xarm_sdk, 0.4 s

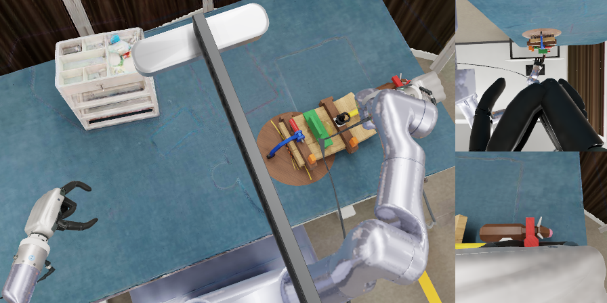R 398 -613 89, 64 4 -77, 8 -100 1, 16, tips -12 99 108, -31 110 139, -31 74 86, -43 74 67, -58 71 57. L 338 254 194, -5 -94 -34, 100 -7 3, 65, tips 25 85 130, 44 136 145, 34 77 77, 47 83 63, 62 81 51. Camera -24 59 1262, 33 -12 -94, -35 -94 0
right.set_servo_cartesian([397.6, -612.6, 88.9, 179.1, -40.0, 5.1])
right.set_gripper_position(141)
right.move_thumb(-11.8, 98.7, 108.3)
right.move_index(-30.9, 110.1, 139.1)
right.move_middle(-31.2, 74.1, 86.2)
right.move_ring(-42.6, 74.2, 67.1)
right.move_little(-58.4, 71.2, 57.1)
left.set_servo_cartesian([338.2, 253.8, 194.3, 174.7, 70.2, 81.2])
left.set_gripper_position(589)
left.move_thumb(25.4, 85.0, 130.3)
left.move_index(44.4, 135.8, 145.3)
left.move_middle(33.7, 76.9, 77.0)
left.move_ring(46.7, 83.5, 62.6)
left.move_little(61.6, 80.7, 51.3)

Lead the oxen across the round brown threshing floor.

right.set_servo_cartesian([398.6, -632.7, 92.0, 178.2, -40.2, 5.3])
right.set_gripper_position(0)
right.move_thumb(-11.9, 98.6, 108.7)
right.move_middle(-31.2, 74.1, 86.0)
left.set_servo_cartesian([338.2, 254.0, 194.0, 174.7, 70.1, 81.2])
left.set_gripper_position(609)
left.move_thumb(25.4, 85.2, 130.1)
left.move_index(44.5, 135.4, 145.3)
